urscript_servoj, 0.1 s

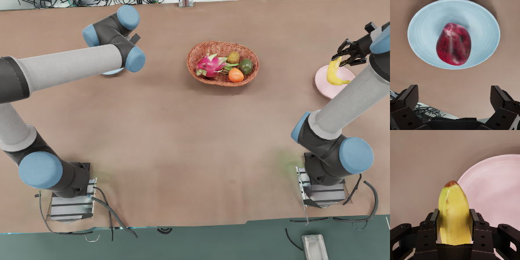R joints -224 -81 118 -113 -68 -13, 461 -657 118, 9 42 -90, -53 -75 -40, 33. L joints -225 -73 105 -111 -51 74, 572 368 175, 34 55 -77, -84 54 1, 85. Camera -181 8 985, 36 0 -93, -4 -100 -1
servoj([-3.9023, -1.4128, 2.0559, -1.9685, -1.1939, -0.2300]) # right
rq_move(157) # right
servoj([-3.9229, -1.2818, 1.8310, -1.9396, -0.8943, 1.3002]) # left
rq_move(1) # left

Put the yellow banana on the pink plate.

servoj([-3.9960, -1.3189, 2.0331, -1.9579, -1.1825, -0.3782]) # right
rq_move(225) # right
rq_move(0) # left
